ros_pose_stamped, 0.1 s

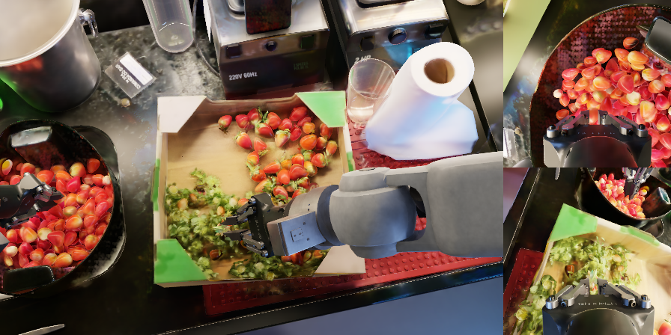R 400 -3 39, 28 58 -77, 94 0 34, 13. L 529 264 14, 26 -26 -93, -44 82 -35, 14. Camera 229 -10 755, 35 -8 -94, -25 -97 -1
right_pose: {position: {x: 0.4003, y: -0.0029, z: 0.0389}, orientation: {x: -0.627, y: -0.700, z: -0.327, w: 0.095}}
right_gripper: {position: 0.0126}
left_pose: {position: {x: 0.5289, y: 0.2645, z: 0.0141}, orientation: {x: -0.250, y: 0.950, z: -0.162, w: 0.093}}
left_gripper: {position: 0.0137}

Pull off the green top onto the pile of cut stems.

right_pose: {position: {x: 0.4024, y: -0.0040, z: 0.0389}, orientation: {x: -0.628, y: -0.699, z: -0.329, w: 0.093}}
right_gripper: {position: 0.0099}
left_pose: {position: {x: 0.5288, y: 0.2664, z: 0.0120}, orientation: {x: -0.251, y: 0.951, z: -0.157, w: 0.093}}
left_gripper: {position: 0.0118}
